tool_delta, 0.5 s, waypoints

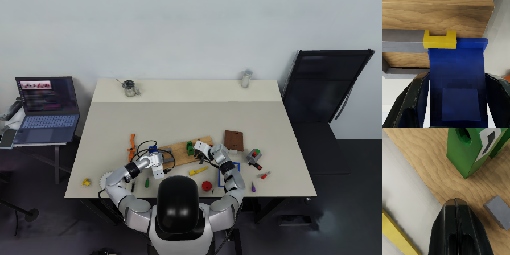R 62 1042 540, -54 81 23, 38 -2 93, 0. L -156 1014 516, -17 87 47, -96 -3 -29, 49. Camera 1068, 2 82 57, 100 -2 0

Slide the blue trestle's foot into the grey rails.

R487495506501497503500 L500487499501499503457
